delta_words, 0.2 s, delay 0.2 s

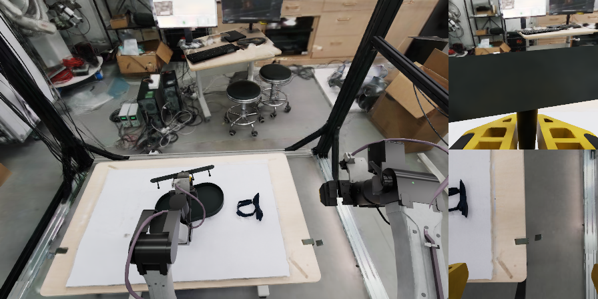R 320 564 329, -2 89 46, 100 2 1, 94. L -187 739 524, -9 2 100, 100 4 9, 11. Camera 894, -2 74 67, 100 3 0

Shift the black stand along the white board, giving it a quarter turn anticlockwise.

R right 0 L right 1 up 28 near 2 tipaway 0 close 11
